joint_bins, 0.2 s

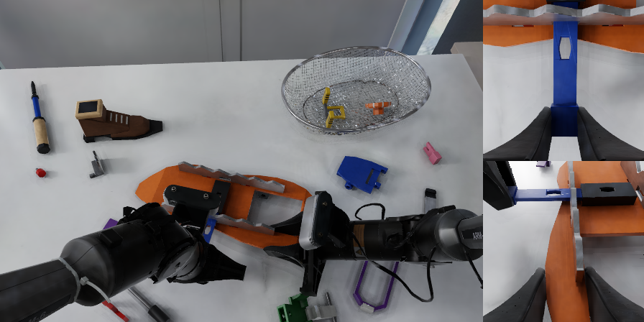R joints 10 123 -46 -77 -56 20, 334 -69 37, 24 84 -49, 96 -27 0, 32. L joints -45 108 -62 9 34 -35, 298 57 47, 25 -7 -97, -29 -96 -1, 22. Camera 83 -6 643, 56 -2 -83, -3 -100 0

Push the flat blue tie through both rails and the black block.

128 128 128 128 128 128 0 129 130 124 127 130 130 0
